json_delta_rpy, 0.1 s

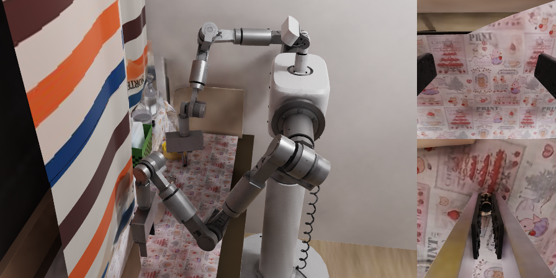R 458 -159 18, 3 -10 -99, -96 -27 0, 8. L 483 413 96, 2 -1 -100, -1 -100 1, 94. Camera 114 1491 1303, 12 -82 -56, -99 -14 0

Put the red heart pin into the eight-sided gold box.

{"right": {"position": {"x": -0.7, "y": -0.3, "z": 11.8}, "grip": 0.00}}
